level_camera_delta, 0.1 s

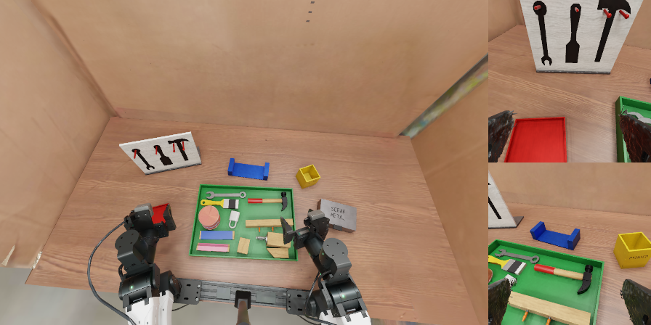R 182 683 175, -29 35 89, 96 8 28, 96. L -302 704 197, -17 40 90, 98 -2 19, 97. Camera 881, 1 87 48, 100 -1 0

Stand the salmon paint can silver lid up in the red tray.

R470484514493489494500 L475477502491498502500
